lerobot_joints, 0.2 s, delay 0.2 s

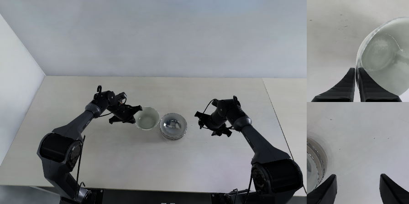R joints 13 88 -63 6 65 42, 284 -225 164, 7 9 -99, -54 -83 -12, 52. L joints -17 99 -72 -26 57 -17, 333 122 155, 7 -39 -92, 22 -89 40, 4. Camera -88 4 936, 56 2 -83, 2 -100 -1
{"right_j1.pos": 12.9, "right_j2.pos": 88.0, "right_j3.pos": -63.3, "right_j4.pos": 5.6, "right_j5.pos": 65.0, "right_j6.pos": 42.3, "right_grip.pos": 52, "left_j1.pos": -16.9, "left_j2.pos": 99.1, "left_j3.pos": -71.7, "left_j4.pos": -26.5, "left_j5.pos": 57.3, "left_j6.pos": -17.1, "left_grip.pos": 4}

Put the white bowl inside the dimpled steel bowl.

{"right_j1.pos": 5.2, "right_j2.pos": 84.8, "right_j3.pos": -60.2, "right_j4.pos": 6.2, "right_j5.pos": 66.0, "right_j6.pos": 34.5, "right_grip.pos": 55, "left_j1.pos": -25.5, "left_j2.pos": 101.6, "left_j3.pos": -77.1, "left_j4.pos": -24.7, "left_j5.pos": 55.7, "left_j6.pos": -25.9, "left_grip.pos": 0}
